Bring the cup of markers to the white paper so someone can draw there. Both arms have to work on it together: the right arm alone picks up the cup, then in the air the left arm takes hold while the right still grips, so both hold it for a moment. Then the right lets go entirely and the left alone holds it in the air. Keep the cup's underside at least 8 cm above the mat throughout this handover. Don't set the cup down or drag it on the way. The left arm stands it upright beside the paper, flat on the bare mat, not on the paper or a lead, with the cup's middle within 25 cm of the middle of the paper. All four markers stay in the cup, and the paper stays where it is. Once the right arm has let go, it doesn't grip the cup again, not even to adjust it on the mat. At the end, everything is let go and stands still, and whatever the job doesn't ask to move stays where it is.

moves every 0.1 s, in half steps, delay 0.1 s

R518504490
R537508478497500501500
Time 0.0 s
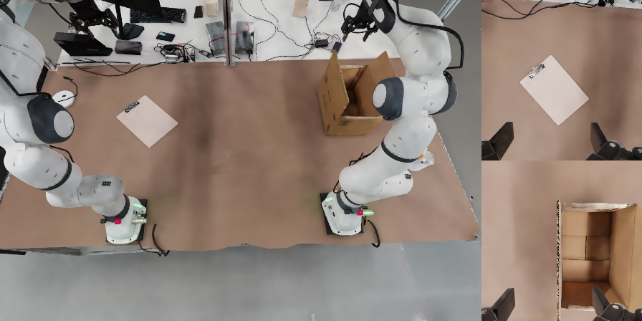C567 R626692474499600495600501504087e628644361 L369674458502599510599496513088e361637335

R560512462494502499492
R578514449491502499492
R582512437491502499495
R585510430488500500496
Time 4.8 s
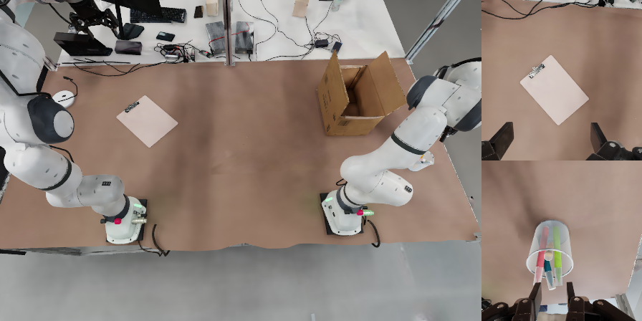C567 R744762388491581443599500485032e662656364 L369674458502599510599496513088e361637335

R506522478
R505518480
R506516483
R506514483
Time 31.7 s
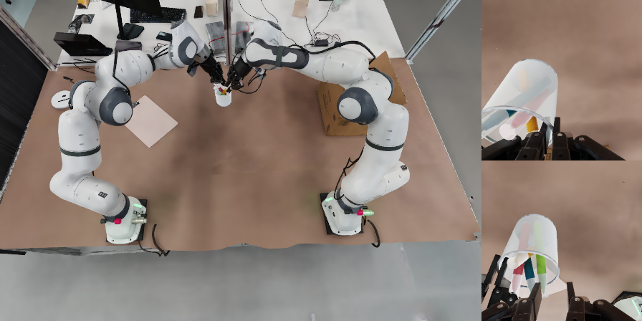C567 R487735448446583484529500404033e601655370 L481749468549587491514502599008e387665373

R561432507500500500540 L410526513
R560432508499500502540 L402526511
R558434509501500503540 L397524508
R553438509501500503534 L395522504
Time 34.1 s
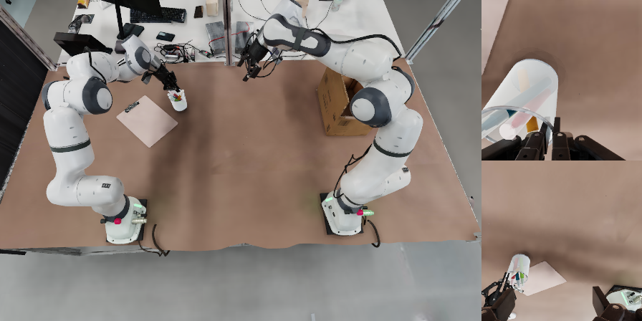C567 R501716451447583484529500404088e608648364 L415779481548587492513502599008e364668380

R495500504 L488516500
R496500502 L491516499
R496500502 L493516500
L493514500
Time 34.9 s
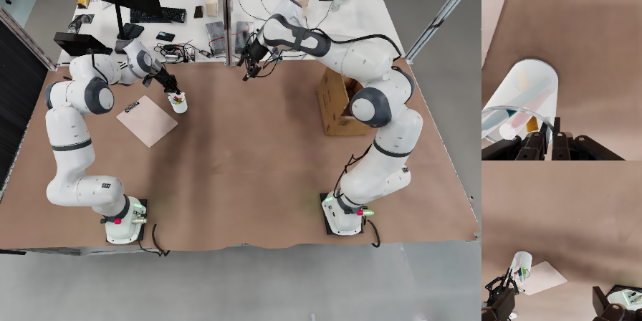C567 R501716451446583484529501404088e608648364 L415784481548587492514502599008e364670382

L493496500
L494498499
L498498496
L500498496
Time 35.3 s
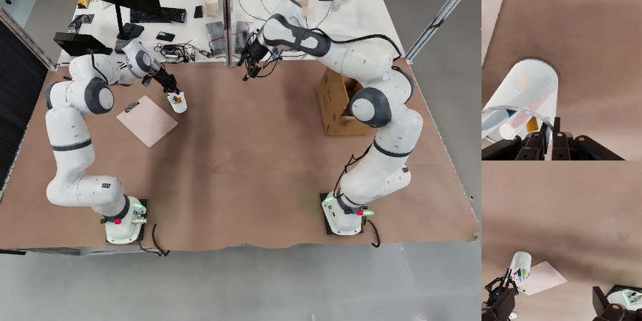C567 R501716451446583484529501404088e608648364 L414784482549587492515500599008e364670382

L500498496
L500498496
L500498496
L500498496
L500498496
L500498496
L500498496
L500498496
L500498496
L499498497
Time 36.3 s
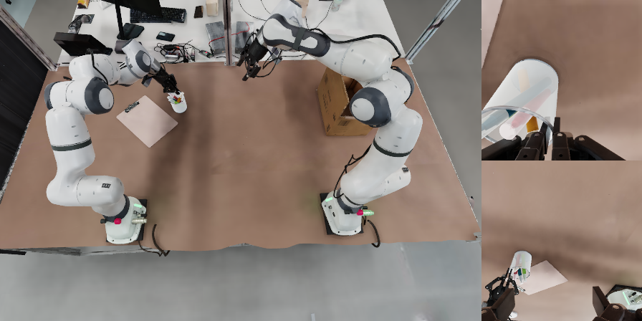C567 R501716451446583484529501404088e608648364 L414784482549587492515501599008e364670382

hold
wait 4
L500498500500498500515
L500498500500498500515
L499498497500498500514
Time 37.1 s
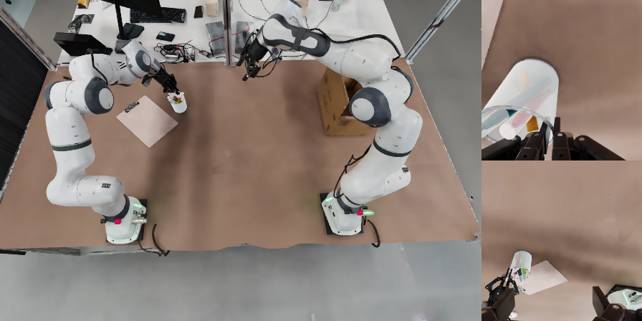C567 R501716451446583484529501404088e608648364 L414783482549587492515501599013e364670382

L499502497500500500505
L499504497
L498506496
L499504497
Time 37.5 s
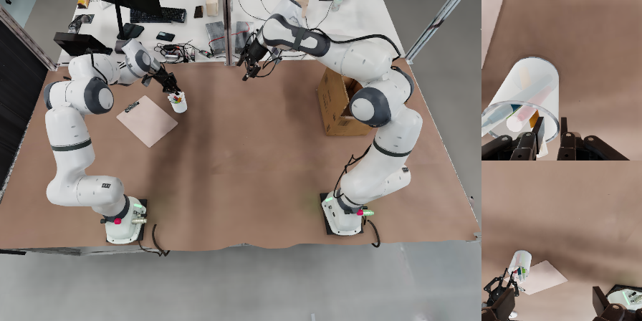C567 R501716451446583484529501404088e608648364 L414783482549587492515501599023e364670381

hold
hold
hold
hold
L491486504500500500511
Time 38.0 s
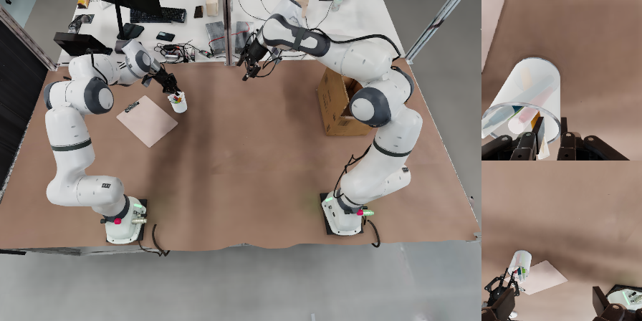C567 R501716451446583484529501404088e608648364 L414783481549587492515501599023e364670381

L484474504500500500511
L473450507500500500508
L464434506
L454414507
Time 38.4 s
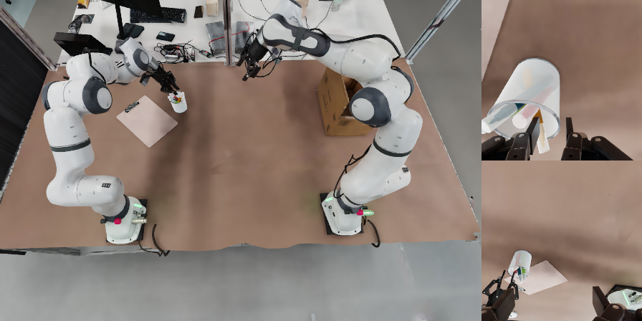C567 R501716451446583484529501404088e608648364 L412780482549587492514501599034e363668380

L445402509
L443396510499500502540
L441394513499500502540
L446406512498502503540
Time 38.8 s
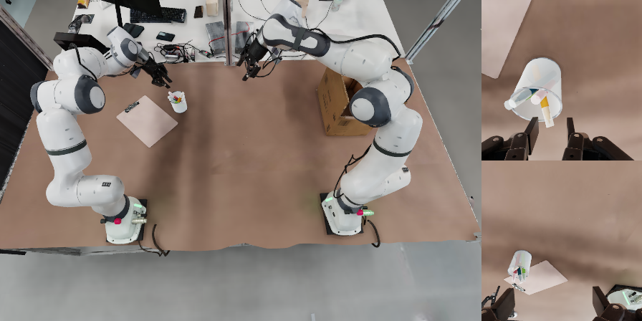C567 R501716451446583484529501404088e608648364 L403763483550586493514500599046e360662376

L452418513498502503540
L468452511498500503533
L482478510500500504524
L493498508497500505515
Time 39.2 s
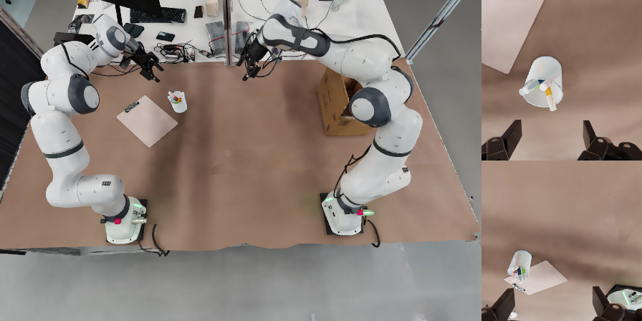C567 R501716451446583484529501404088e608648364 L397753484551586493514500599078e358660373

L499506506497500505506
L499506506
L498506508
L499506509
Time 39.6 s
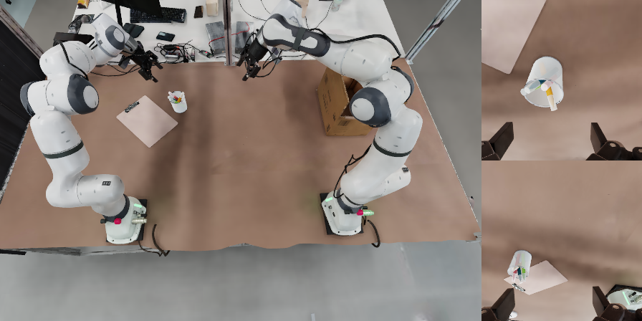C567 R501716451446583484529501404088e608648364 L397752483550586493514500599089e358659373

L501504510
L504506509
L505506508
L501504505
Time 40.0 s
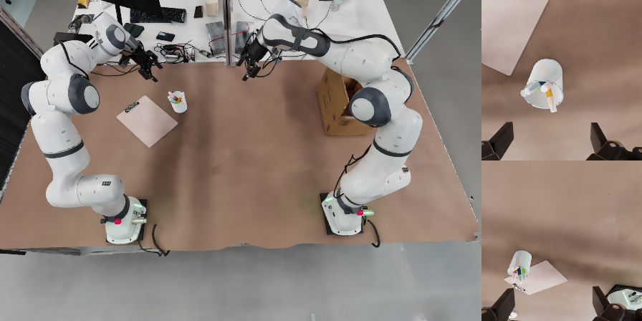C567 R501716451446583484529501404088e608648364 L397753484549587492514501599089e358660374

hold
hold
hold
hold
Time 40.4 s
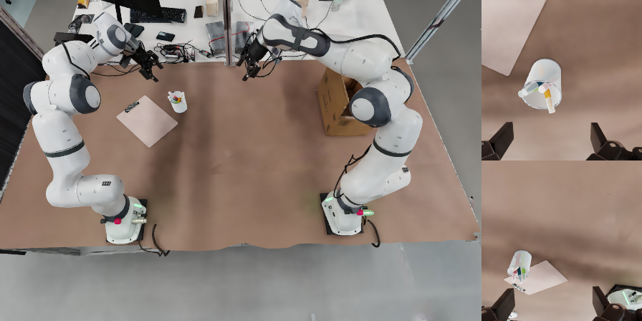C567 R501716451446583484529500404088e608648364 L397753485549587492514501599089e358661375

hold
hold
hold
hold
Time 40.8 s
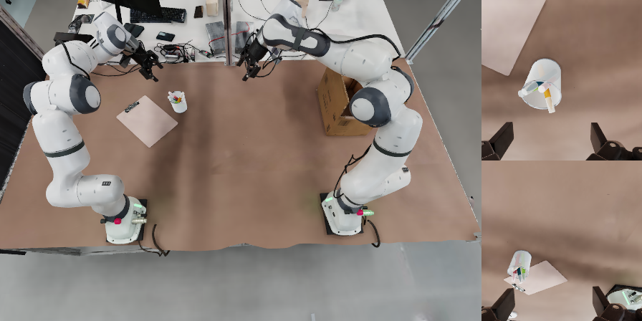C567 R501716451446583484529500404088e608648364 L397753485549587492514501599089e358661375

hold
hold
hold
hold
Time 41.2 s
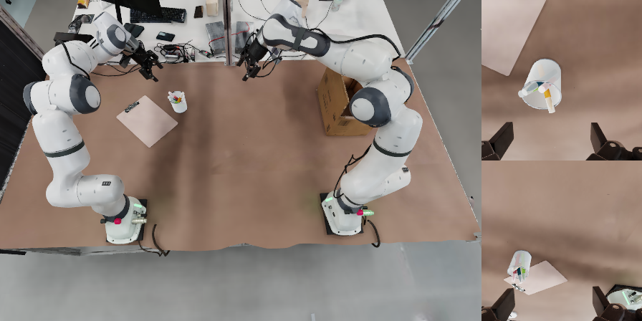C567 R501716451446583484529500404088e608648364 L397753485549587492514501599089e358661375

hold
hold
hold
hold
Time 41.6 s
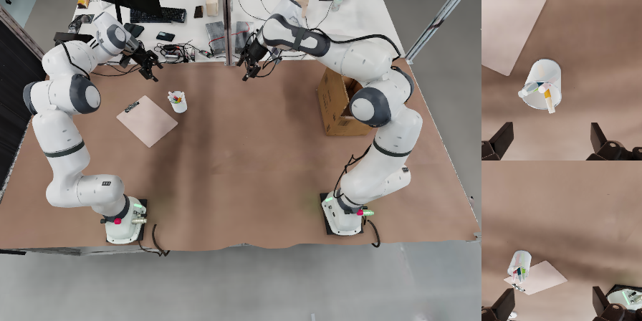C567 R501716451446583484529500404088e608648364 L397753485549587492514501599089e358661375

done
